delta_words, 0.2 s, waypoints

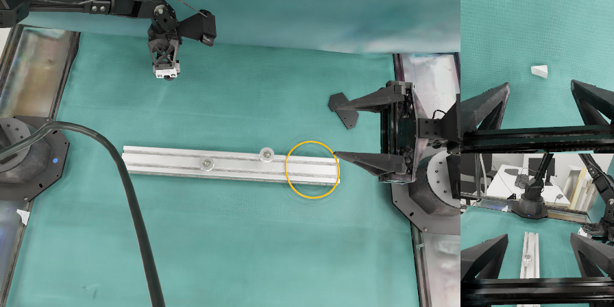R 176 481 214, -100 2 7, 6 -19 98, 66. L -147 735 505, -1 100 0, 8 0 -100, 66. Camera 778, 1 94 34, 100 -1 0

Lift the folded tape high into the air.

R right 0 tipaway 0 L right 1 tipaway 0 close 1
